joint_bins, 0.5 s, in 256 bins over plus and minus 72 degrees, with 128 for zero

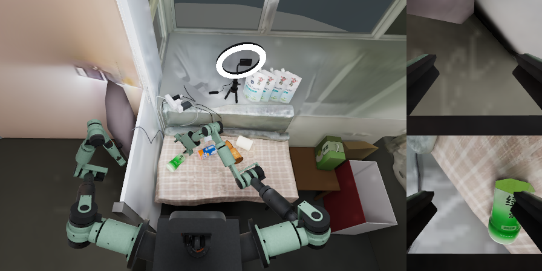R joints 158 -110 -86 -45 17 84 73, 550 132 114, 18 48 -86, -61 -63 -48, 75. L joints 35 64 -78 -111 -72 143 -21, 404 449 235, -1 0 -100, -72 -70 1, 75. Camera -117 -8 1368, 51 0 -86, 1 -100 1

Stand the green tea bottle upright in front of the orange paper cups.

123 133 124 120 143 145 127 255 128 128 128 128 128 128 128 255
